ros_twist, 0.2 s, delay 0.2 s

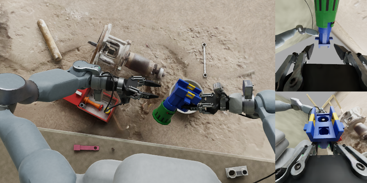R 325 -104 378, -11 97 -24, 75 -8 -66, 34. L 354 5 407, -6 -100 4, 76 -7 -65, 67. Camera 100 44 1551, 21 3 -98, 14 -99 0

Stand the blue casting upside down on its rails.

right_twist: {linear: {x: 0.001, y: -0.001, z: -0.001}, angular: {x: 0.00, y: 0.00, z: 0.00}}
right_gripper: {position: 0.000}
left_twist: {linear: {x: 0.002, y: 0.002, z: 0.001}, angular: {x: 0.00, y: 0.00, z: 0.00}}
left_gripper: {position: 0.067}
